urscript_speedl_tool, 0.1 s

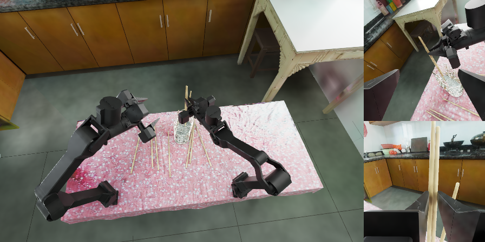R 22 725 502, -57 9 82, 82 6 57, 10. L -117 590 364, 61 44 66, 53 39 -75, 81. Camera 989, 0 88 47, 100 1 0

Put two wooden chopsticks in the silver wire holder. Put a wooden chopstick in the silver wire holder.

speedl(in_tool([-0.061, 0.001, 0.006, 0.00, 0.00, 0.00]), a=5) # right
rq_move(235) # right
speedl(in_tool([0.000, 0.000, 0.000, 0.00, 0.00, 0.00]), a=5) # left
rq_move(15) # left
